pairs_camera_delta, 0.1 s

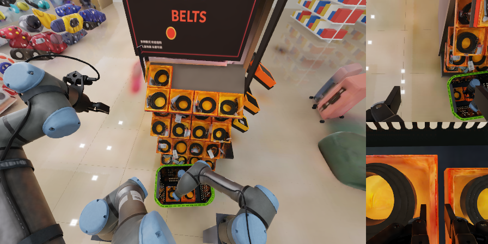R -13 746 1521, 0 85 53, -100 3 -4, 24. L -381 -48 645, 1 19 98, 100 9 -3, 88. Camera 1777, 1 -64 -77

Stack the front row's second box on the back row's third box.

R: position x=+0 y=-28 z=-32 rotation rx=+0.2 ry=+0.0 rz=+0.0 grip=-1
